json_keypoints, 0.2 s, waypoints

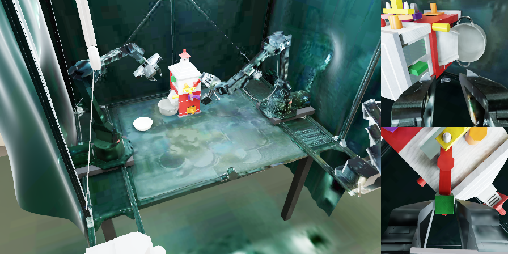R 155 -68 237, 96 19 -18, -1 73 69, 22. L 224 157 254, 2 -55 -84, 1 84 -55, 30. Camera -1021 484 936, 73 -30 -62, -38 -93 0
{"right": {"points": [38.9, -91.1, 259.3, 154.9, -83.2, 222.9, 154.3, -52.8, 251.6]}, "left": {"points": [221.6, 222.9, 354.8, 223.9, 177.9, 240.8, 223.5, 136.3, 268.1]}}

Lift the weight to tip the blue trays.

{"right": {"points": [39.2, -81.4, 268.6, 154.9, -70.6, 237.0, 154.9, -54.3, 248.7]}, "left": {"points": [221.1, 221.9, 355.1, 223.4, 177.8, 240.7, 223.2, 135.3, 268.3]}}
